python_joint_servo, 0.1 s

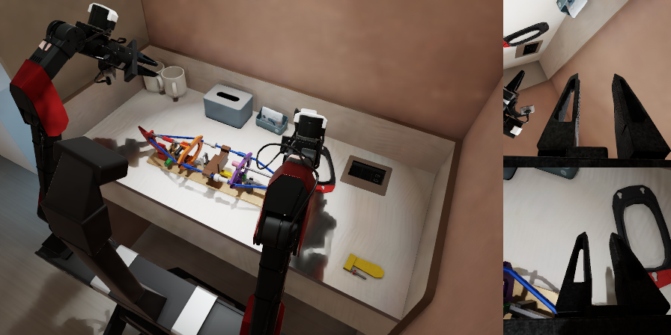R joints 14 115 -86 8 12 -1, 484 -173 171, 73 39 -56, 40 -91 -10, 16. L joints -4 113 -133 65 -27 -128, 398 249 315, 68 -41 -61, 72 54 44, 24. Camera -192 -428 854, 57 35 -74, 52 -85 0
right.servo_j([0.241, 2.010, -1.510, 0.141, 0.208, -0.017])
right.gripper.move(0.016)
left.servo_j([-0.063, 1.965, -2.315, 1.141, -0.465, -2.229])
left.gripper.move(0.024)

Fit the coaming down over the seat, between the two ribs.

right.servo_j([0.197, 2.046, -1.473, 0.077, 0.248, -0.056])
left.servo_j([-0.060, 1.973, -2.337, 1.142, -0.467, -2.257])
